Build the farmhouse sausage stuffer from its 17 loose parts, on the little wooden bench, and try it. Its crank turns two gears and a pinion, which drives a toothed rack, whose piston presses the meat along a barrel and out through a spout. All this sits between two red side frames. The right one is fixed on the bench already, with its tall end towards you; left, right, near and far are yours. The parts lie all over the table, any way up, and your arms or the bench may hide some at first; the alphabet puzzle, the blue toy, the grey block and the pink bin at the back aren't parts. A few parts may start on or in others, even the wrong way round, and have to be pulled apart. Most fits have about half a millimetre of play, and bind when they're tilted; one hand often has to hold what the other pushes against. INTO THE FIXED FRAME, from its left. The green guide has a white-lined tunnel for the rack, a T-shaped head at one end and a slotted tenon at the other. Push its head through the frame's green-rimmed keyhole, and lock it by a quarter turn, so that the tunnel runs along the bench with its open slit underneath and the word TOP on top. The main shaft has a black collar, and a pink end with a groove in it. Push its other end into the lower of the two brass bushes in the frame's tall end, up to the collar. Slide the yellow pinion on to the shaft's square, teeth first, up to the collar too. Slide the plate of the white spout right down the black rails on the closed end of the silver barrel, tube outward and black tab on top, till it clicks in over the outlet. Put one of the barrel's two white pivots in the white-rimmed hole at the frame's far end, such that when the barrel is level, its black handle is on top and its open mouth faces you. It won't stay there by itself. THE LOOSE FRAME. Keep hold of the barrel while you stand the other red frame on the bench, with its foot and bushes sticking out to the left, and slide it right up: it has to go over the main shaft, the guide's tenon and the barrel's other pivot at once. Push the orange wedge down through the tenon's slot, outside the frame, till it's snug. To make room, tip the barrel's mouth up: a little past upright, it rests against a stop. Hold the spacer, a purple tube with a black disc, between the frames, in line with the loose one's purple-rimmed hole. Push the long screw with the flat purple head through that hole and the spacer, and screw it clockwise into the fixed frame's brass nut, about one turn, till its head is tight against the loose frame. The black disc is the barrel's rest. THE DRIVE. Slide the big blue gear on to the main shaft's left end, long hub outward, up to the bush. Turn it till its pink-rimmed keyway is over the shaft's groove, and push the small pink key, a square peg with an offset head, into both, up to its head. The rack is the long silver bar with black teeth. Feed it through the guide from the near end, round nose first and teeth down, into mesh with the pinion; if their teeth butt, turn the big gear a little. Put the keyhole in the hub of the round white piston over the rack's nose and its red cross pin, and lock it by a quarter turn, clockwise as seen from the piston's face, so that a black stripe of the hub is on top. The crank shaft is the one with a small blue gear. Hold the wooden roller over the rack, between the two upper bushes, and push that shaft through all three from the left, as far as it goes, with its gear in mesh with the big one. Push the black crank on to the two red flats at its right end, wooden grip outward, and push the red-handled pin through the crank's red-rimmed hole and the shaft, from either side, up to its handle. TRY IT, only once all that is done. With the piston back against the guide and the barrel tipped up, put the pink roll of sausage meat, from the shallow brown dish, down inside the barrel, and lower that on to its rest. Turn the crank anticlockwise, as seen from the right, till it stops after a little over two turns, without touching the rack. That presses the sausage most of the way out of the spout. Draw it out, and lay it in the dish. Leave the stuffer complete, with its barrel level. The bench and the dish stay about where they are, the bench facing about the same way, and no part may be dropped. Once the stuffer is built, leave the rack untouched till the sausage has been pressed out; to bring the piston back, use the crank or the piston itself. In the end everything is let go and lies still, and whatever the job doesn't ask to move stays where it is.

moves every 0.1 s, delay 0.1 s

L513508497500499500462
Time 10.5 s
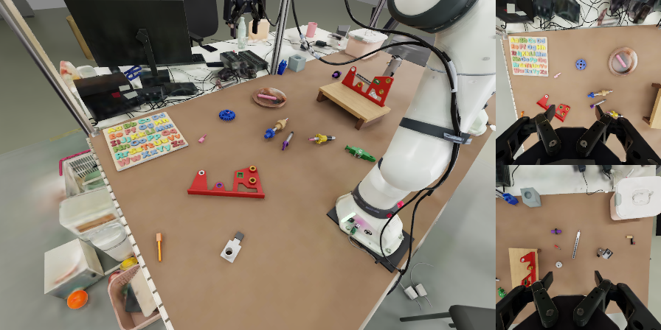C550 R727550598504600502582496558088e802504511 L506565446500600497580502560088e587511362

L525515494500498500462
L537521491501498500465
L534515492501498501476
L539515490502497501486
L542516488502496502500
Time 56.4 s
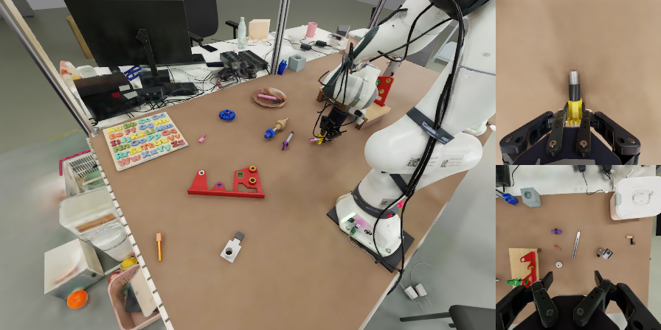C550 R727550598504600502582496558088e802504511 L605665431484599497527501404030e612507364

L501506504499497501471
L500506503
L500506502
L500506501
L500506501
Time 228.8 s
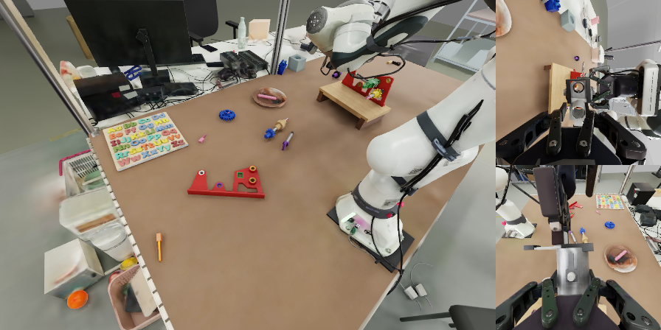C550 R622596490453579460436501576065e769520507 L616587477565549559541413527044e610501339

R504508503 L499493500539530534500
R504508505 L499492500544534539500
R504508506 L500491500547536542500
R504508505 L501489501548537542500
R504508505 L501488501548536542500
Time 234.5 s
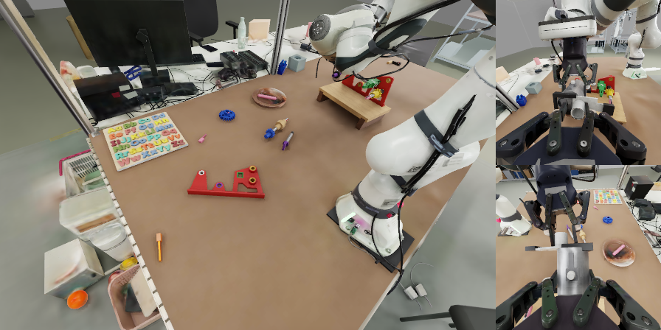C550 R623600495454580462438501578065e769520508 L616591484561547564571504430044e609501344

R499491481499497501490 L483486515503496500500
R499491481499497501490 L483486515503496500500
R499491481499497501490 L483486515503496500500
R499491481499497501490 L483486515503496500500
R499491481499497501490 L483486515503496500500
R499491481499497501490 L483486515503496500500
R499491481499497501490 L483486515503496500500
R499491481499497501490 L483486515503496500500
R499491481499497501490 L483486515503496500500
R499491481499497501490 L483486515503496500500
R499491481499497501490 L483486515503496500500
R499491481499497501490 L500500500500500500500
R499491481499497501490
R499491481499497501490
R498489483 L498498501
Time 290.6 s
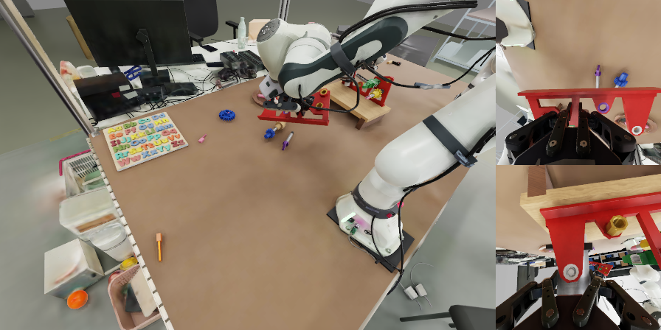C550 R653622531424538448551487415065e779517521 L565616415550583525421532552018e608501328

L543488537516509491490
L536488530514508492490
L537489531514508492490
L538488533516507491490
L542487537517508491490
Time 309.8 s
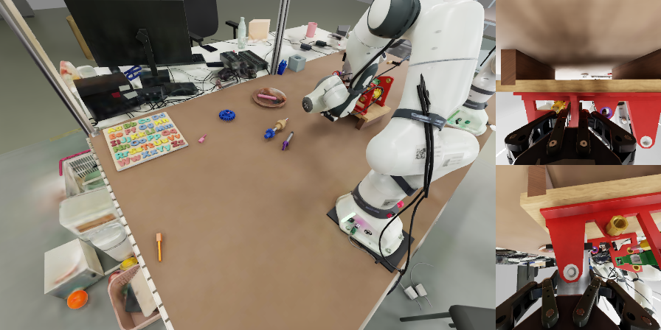C550 R653622531424538448552487415065e779517521 L655639491584516552447500585019e606527393

L501497501
L501497501
L501497501
L501497501
L501497501
L501497501
L500497501
R501499500500499502490 L500498501
R502499501499499503490 L500498501
R502499501499499503490 L500498501
L500498501
L500498501
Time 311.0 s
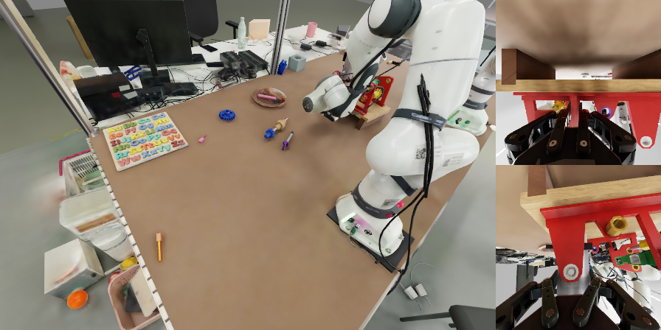C550 R654622531424537447552488416065e779517521 L655639491584516553447501585019e606527393

L500498501
L500498501
hold
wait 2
L501500501
L503502502501501499490
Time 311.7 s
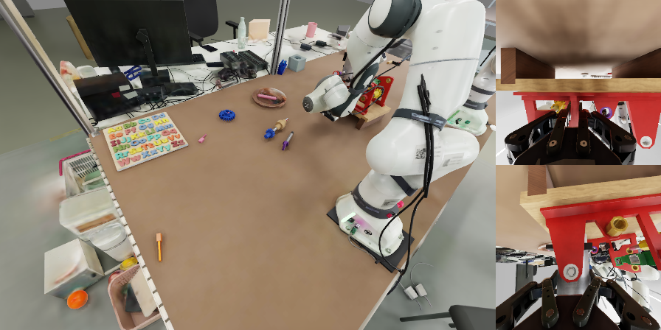C550 R654622531424536447553488416065e779517522 L655638491583516553447500585019e606527392

L504503503
L505504504
L504504505
L503504505
L502504505
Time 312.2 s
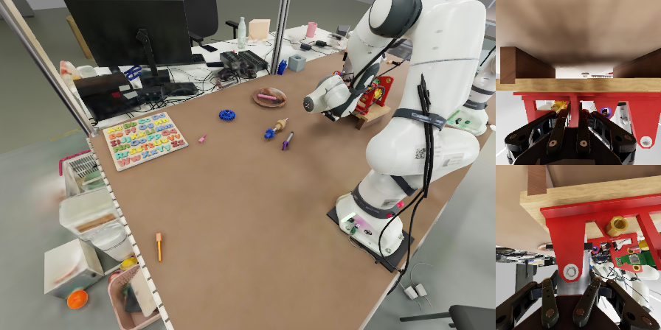C550 R654622531424536447553488416065e779517522 L656638491584516552447500585019e606527393

L501504505
L501504505
L501504505
L501504504
L501503502
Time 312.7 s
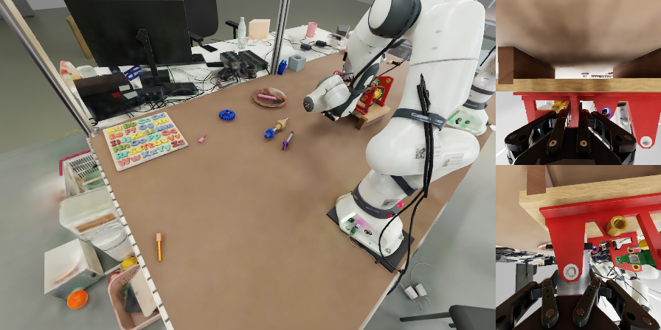C550 R654621531423535446553488416065e779517522 L656638491584516552447500585019e606527393

L501502501
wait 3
L499502499
L499502499
L499502499
L499502499
L499502499
L499501499
L499501499
L499501499
L499501499
L499501499
L499501499
L499501499
L499501499
L499501499
L499501499
L499501499
L499501499
L499501499
L499501499
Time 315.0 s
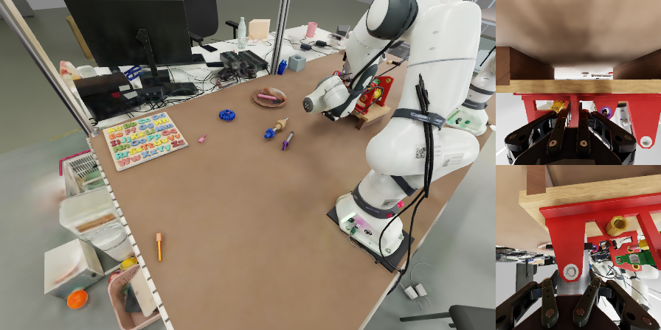C550 R654621531423535447553488416065e779517522 L657639492584514552447500585019e606528394

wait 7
L501502500500501500490
L502502500
L503502501
L504502502
L505502502
L507502503
L508502504
L509502505
L510502505
L511502506
L511502506
L510502506
L510502505
L509502505
L508502505
L507502504
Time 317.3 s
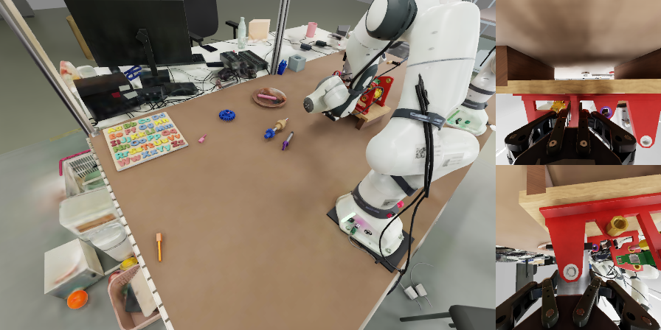C550 R654621531423535447553488416065e779517522 L658639493584514552448500585019e606529394

L506502504
L506502504
L505502503
L504502503
L504502503
L504502503
L504502503
L504502503
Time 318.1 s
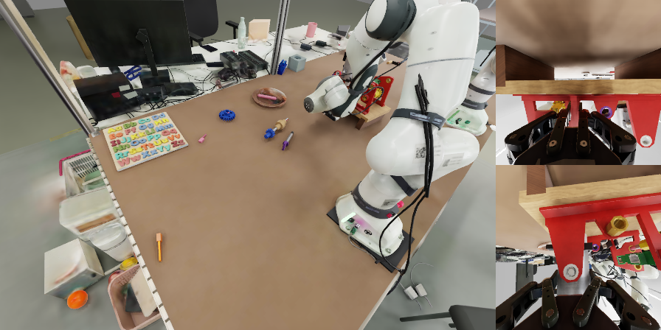C550 R654621531423535447553488416065e779517522 L659639493585514551448500586019e606529395

L503502503
L502502502
L501502501
L500502501
L500502500
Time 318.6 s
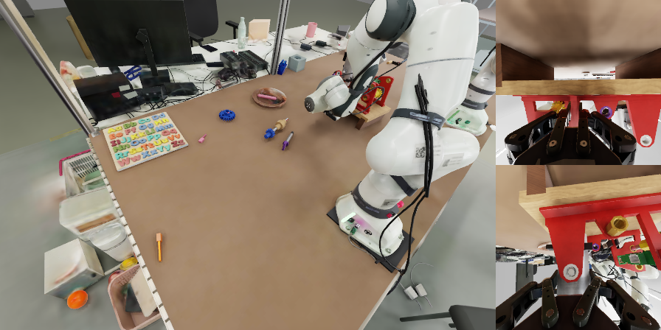C550 R654621531423535447553488416065e779517522 L660639494585514551448499586019e607529395

L500502500
L500502500
L500502500
L500502500
L499502500
L499502500
L499502500
L501502501
L502502502
L504502503499500499490
L505502503
L506501504
L506501504500500498490
L506501504
L506501504
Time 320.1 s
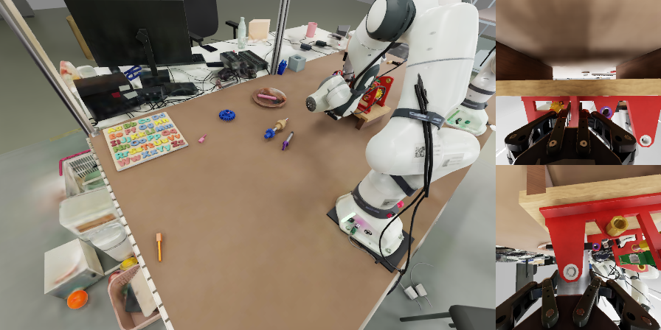C550 R654621531423535447553488416065e779517522 L662639495585514552448500585019e608530395

L506501503
L507501503
L507501504
L507501504500500498490
L507501504
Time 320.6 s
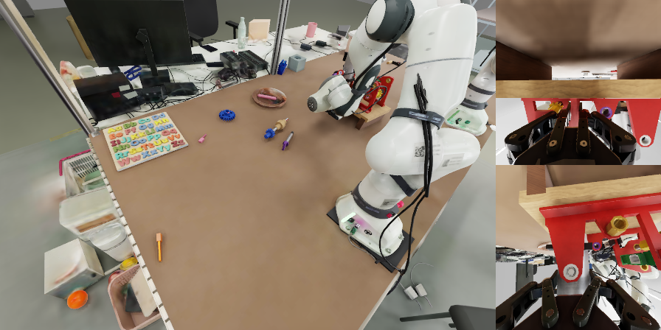C550 R654621531423535447553488416065e779517522 L664639496585513552448500585019e608531396

L507501504
L507501503
L506501503
L505501502
L503501502
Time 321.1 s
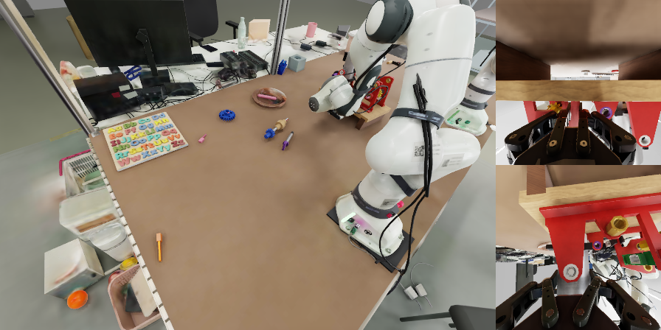C550 R654621531423535447553488416065e779517522 L666639498584512552447500585019e609531397

L502501501
hold
hold
hold
hold
hold
hold
R500501500500501498490
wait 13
L501501500501501499490
L502501501
L503501501
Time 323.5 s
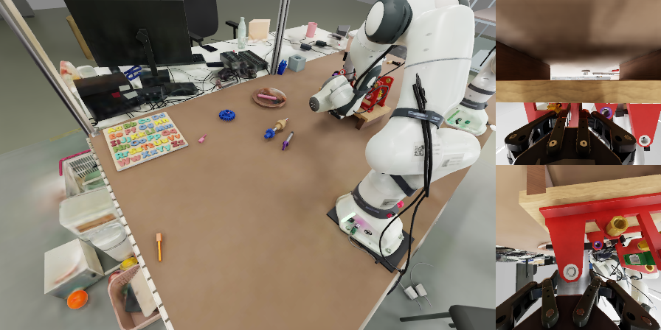C550 R654621531423535447553488416065e779517522 L667639498585512552448501585019e609532397

L504502501501502498490
L504502501
L505502501
L505502502501502498490
L506502502
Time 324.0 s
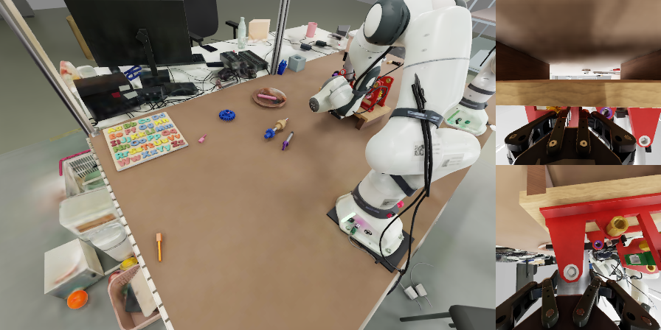C550 R654622531423535447553488416065e779517522 L668639499585510551448501586019e609533398

L506502502502502499490
L506502503502502499490
R499500500497501497490 L505502501
R498500500494501495490 L504502501
R498500500492500494490 L504502501
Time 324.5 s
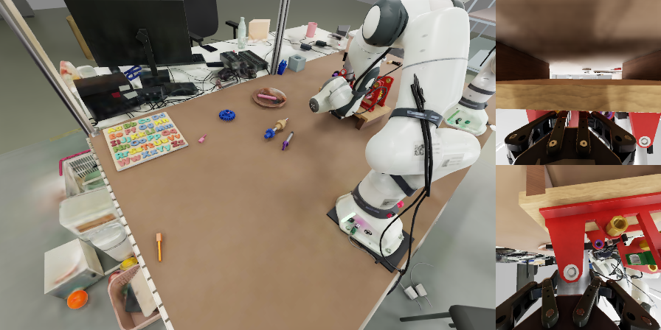C550 R654622531423535447552486416065e779517522 L669638499586508551449501586019e609534399

R498500500491499493490 L504502501
R498500499492499494490 L504502501
R498500499494498496490 L504502500
R497500498496498498490 L502502499
R497500498496498499490 L501503498500500501490
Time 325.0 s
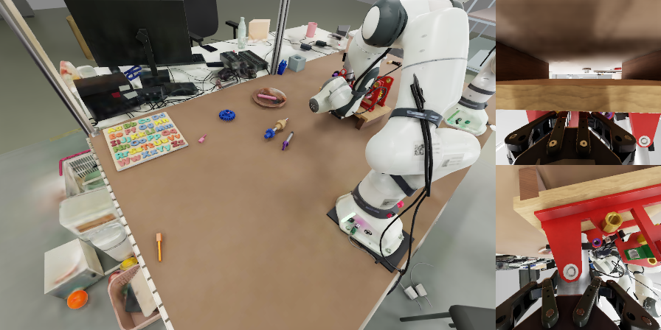C550 R654622532424536446549479416065e779517522 L669638500586508551449501586019e609534399

R497500498497498499490 L500503498
R497500498497498499490 L499503498499499502490
R497500498497498499490 L499503498
R497500498497498499490 L499503498
R497500498497498499490 L499503498
R497500498497498499490 L499503498
R497500498498498500490 L499503498
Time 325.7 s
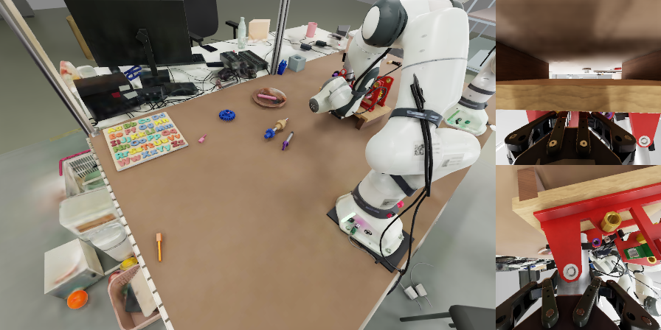C550 R654622532425536445549477416065e779517522 L669638500586508551449501586019e609534399

R497500498 L499503498
R497500498 L499503498
R497500498 L499503498
R497500498 L499503498
R497500498 L499503498
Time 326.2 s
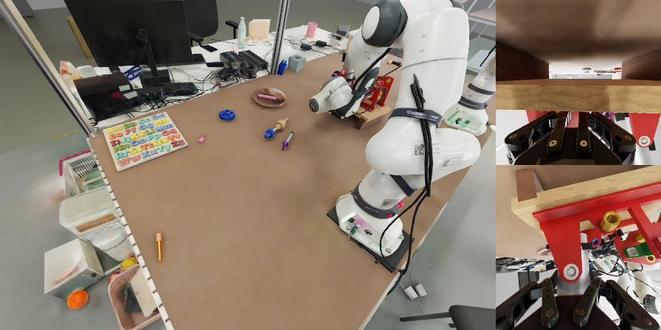C550 R654622532425536444550475417065e779518523 L669638500586508551449501586019e609534399

R497500498 L499503498
R497500498 L499503498
R497500498 L499503498
R498500499498499500490 L499503498
R499500500496499500490 L499503498
R499500500497499500490 L499503498
